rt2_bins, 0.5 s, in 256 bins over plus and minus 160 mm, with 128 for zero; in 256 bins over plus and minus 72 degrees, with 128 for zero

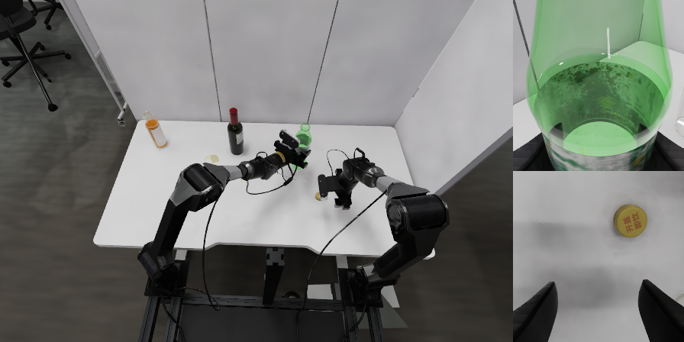R 286 -249 74, 9 2 -100, 99 8 9, 60. L 448 -123 141, 68 -65 -34, -69 -72 0, 54. Camera -186 9 937, 55 3 -84, 5 -100 0

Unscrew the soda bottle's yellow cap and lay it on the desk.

0 89 83 157 138 113 82 76 116 75 122 128 128 118 155
